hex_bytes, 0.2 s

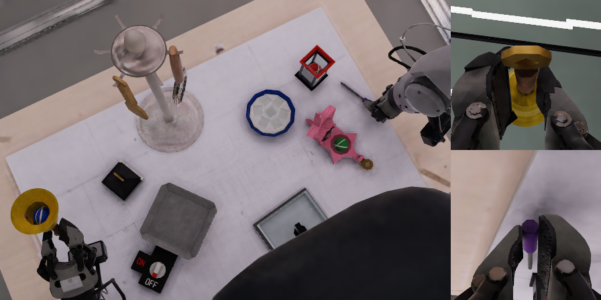R 325 1112 336, -15 98 12, -65 -1 -76, 10. L -282 894 63, -26 -37 89, -96 -1 -29, 14. Camera 1134, 0 98 21, 100 0 0

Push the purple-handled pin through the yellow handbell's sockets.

7B18146A48157FC7BEFFF8296D58A47F47B8801FFF
